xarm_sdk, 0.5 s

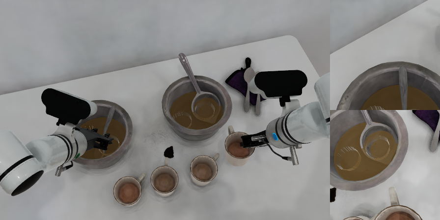R 311 -207 141, 25 4 -97, -10 -99 -6, 5. L 444 138 114, 44 -29 -85, -60 -80 -4, 28. Camera 118 62 801, 45 -13 -88, -27 -96 0
right.set_servo_cartesian([311.4, -206.6, 140.7, -176.2, -14.3, -6.9])
right.set_gripper_position(73)
left.set_servo_cartesian([444.1, 137.6, 113.8, -177.3, -31.9, -38.2])
left.set_gripper_position(378)

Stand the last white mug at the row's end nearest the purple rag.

right.set_servo_cartesian([300.4, -217.8, 68.6, -176.2, -12.7, -6.4])
right.set_gripper_position(0)
left.set_servo_cartesian([462.2, 141.3, 109.8, -178.0, -32.7, -37.8])
left.set_gripper_position(388)
